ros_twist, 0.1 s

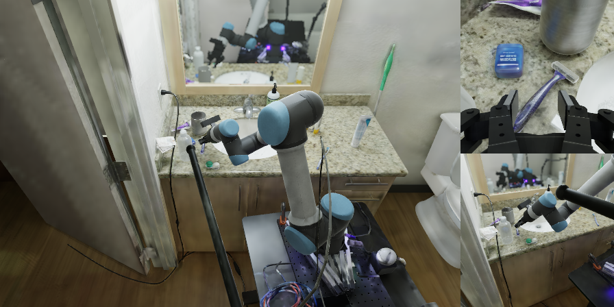R 539 428 63, 62 32 -71, 46 -89 0, 39. Camera -574 487 1015, 72 -12 -69, -16 -99 1

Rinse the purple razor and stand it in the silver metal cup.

twist: {linear: {x: -0.016, y: 0.021, z: -0.020}, angular: {x: 0.03, y: -0.04, z: 0.06}}
gripper: {position: 0.039}
